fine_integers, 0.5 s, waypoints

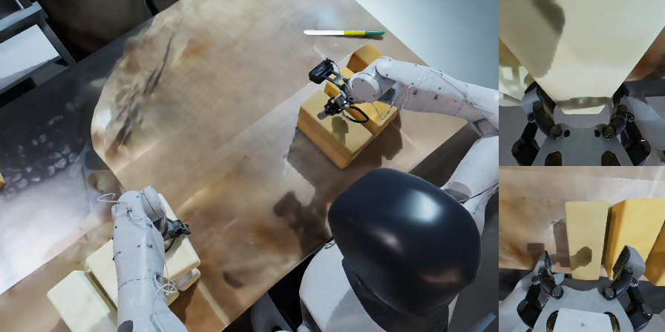R 436 -331 234, 33 4 -94, 9 -100 -1, 119. L 412 302 196, -17 2 -99, -13 -99 0, 110. Camera 158 218 1257, 26 -21 -94, -62 -78 0
43642,-33085,23427,-30676,-1416,-5317,11912,41211,30215,19645,-31101,1987,2626,10987

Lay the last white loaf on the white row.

43582,-33070,23415,-30660,-1668,-5339,12020,40262,33463,18753,-31323,-1112,2652,6875
